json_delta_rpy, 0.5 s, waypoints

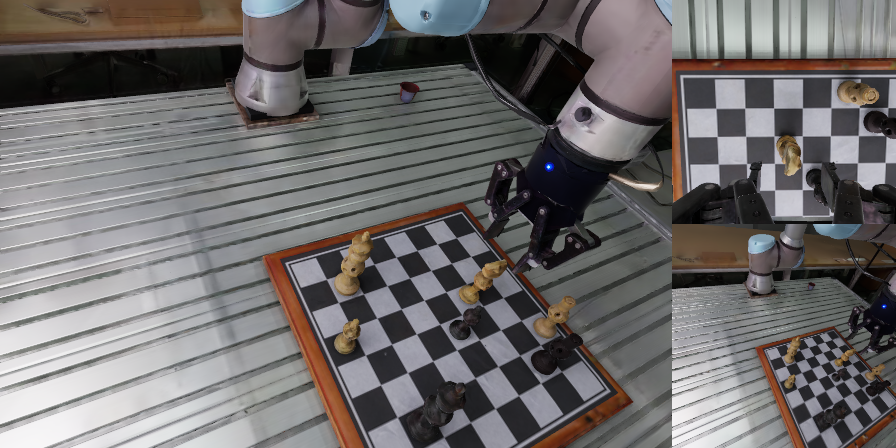R 556 110 133, 0 0 -100, 100 0 0, 52. Camera 722 -272 500, -55 39 -74, 42 89 16

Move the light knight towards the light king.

{"arm": {"position": {"x": 0.3, "y": -1.1, "z": -63.0}, "grip": 0.58}}
